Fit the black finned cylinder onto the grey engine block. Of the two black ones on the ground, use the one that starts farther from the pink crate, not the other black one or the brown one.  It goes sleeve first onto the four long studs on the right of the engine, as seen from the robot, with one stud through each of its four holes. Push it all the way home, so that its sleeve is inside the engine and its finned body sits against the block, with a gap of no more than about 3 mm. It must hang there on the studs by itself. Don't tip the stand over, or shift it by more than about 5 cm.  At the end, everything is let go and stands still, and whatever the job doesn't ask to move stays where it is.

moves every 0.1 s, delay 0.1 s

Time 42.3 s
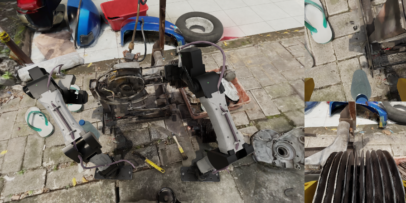C557 R525633380485552584598501518083 L402662357500588547600502498094

R500494499
R499495499
R499496499
R499498499
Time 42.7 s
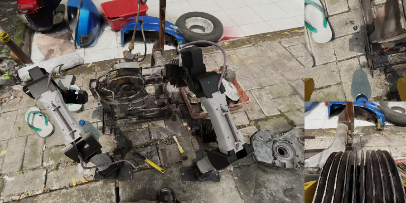C557 R526632380485551585599501517083 L402662357500588547600502498094

R499498499
R499499499
R499499499
R498498498500498501490
R497498497
R497498497
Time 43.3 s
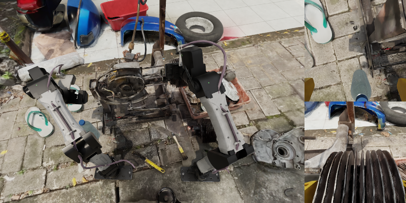C557 R525631380484551585598502518083 L402662357500588547600502498094

R497498497
R495499497
R493500497
R491502498
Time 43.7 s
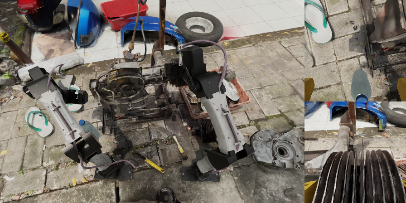C557 R525630380483550585598502518083 L402662357500588547600502498094

R490505499
R490505500
R488506500
R485507500498497500490
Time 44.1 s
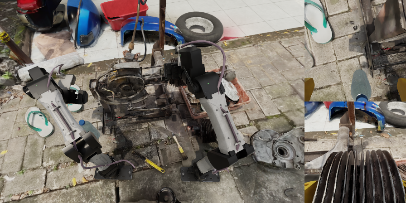C557 R524630380485549586599501516083 L402662357500588547600502498094

R482508501498497500490
R482508501498496500490
R479508500498496501490
R476508500497495501490
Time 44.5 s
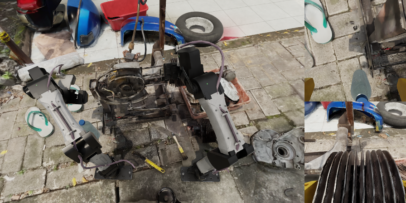C557 R524630380488549586599500514083 L402662357500588547600502498094

R475508500497494501490
R472508500497494502490
R500500500500500500490
hold
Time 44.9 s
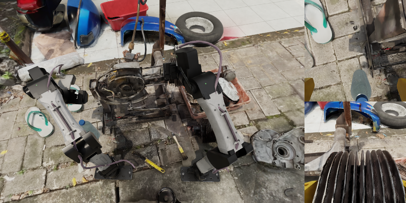C557 R524630380491549587599499511083 L402662357500588547600502498094

R497501500
R497500499
R497500499
R497500499
R497500500
R497500499
R497500499
R497500500
R497500499
R497500499
R497500499
R497500499
R497502499499499500490
R497504498498498499490
R497505497498498499490
R496506496497497499490
R496507496496497499490
R495508495496496499490
